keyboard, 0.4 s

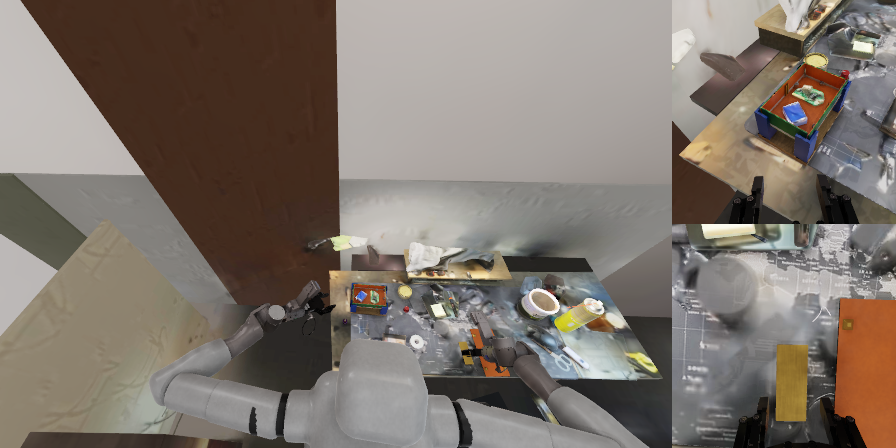R 532 1150 305, 0 97 25, 100 -1 4, 48. L -40 1037 475, 75 50 44, 51 0 -86, 50. Camera 1197, -1 76 65, 100 1 0

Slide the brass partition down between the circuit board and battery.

R> f14 s1
